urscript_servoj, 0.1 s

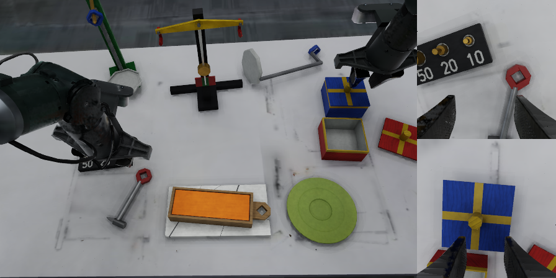R joints 0 111 -85 2 57 -2, 425 -296 100, 18 2 -98, -2 -100 -2, 33. L joints -23 92 -53 7 48 -16, 284 202 92, 14 8 -99, -24 -97 -11, 51. Camera 17 -2 569, 52 5 -85, -2 -100 -7
servoj([0.0079, 1.9432, -1.4800, 0.0273, 0.9933, -0.0297]) # right
rq_move(169) # right
servoj([-0.4074, 1.6037, -0.9324, 0.1279, 0.8424, -0.2735]) # left
rq_move(120) # left

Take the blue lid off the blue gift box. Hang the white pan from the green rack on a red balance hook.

servoj([0.0542, 1.9853, -1.5529, -0.0169, 1.0244, 0.1060]) # right
rq_move(165) # right
servoj([-0.3904, 1.5785, -1.0081, 0.2052, 0.8097, -0.3912]) # left
rq_move(117) # left
